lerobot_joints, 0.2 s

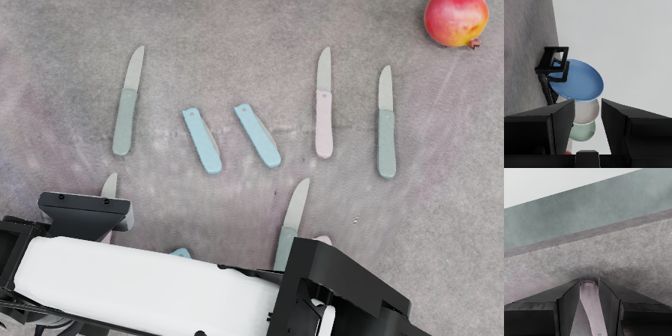R joints 73 139 116 -66 8 87, 163 143 15, 15 -4 -99, 25 97 -1, 19. L joints 17 98 14 84 38 91, 364 297 142, 93 -37 0, 0 0 100, 26. Camera 2 -15 723, 41 -2 -91, -1 -100 2
{"right_j1.pos": 72.5, "right_j2.pos": 139.4, "right_j3.pos": 115.8, "right_j4.pos": -66.2, "right_j5.pos": 8.4, "right_j6.pos": 87.0, "right_grip.pos": 20, "left_j1.pos": 16.7, "left_j2.pos": 97.5, "left_j3.pos": 14.4, "left_j4.pos": 83.8, "left_j5.pos": 38.3, "left_j6.pos": 90.5, "left_grip.pos": 28}

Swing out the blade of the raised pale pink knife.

{"right_j1.pos": 72.5, "right_j2.pos": 139.7, "right_j3.pos": 116.1, "right_j4.pos": -66.5, "right_j5.pos": 8.5, "right_j6.pos": 87.0, "right_grip.pos": 0, "left_j1.pos": 16.7, "left_j2.pos": 97.6, "left_j3.pos": 14.2, "left_j4.pos": 83.2, "left_j5.pos": 38.5, "left_j6.pos": 90.2, "left_grip.pos": 28}
